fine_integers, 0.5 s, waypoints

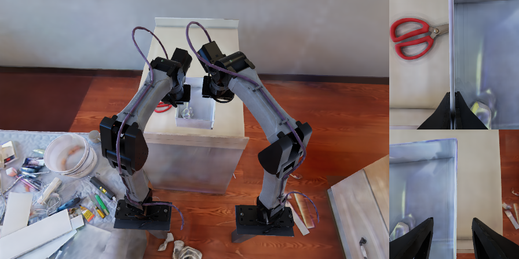R 366 -27 480, 47 1 -88, -6 -100 -5, 42. L 369 114 422, 32 -2 -95, 0 -100 2, 3. Camera -163 28 1071, 53 2 -85, 4 -100 0
36648,-2739,48021,-30162,1106,-7493,4233,36856,11384,42238,30832,-33,5030,292

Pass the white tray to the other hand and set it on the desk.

36518,-2971,42414,-30132,1114,-7497,4188,36770,11379,42576,30763,-28,5148,0
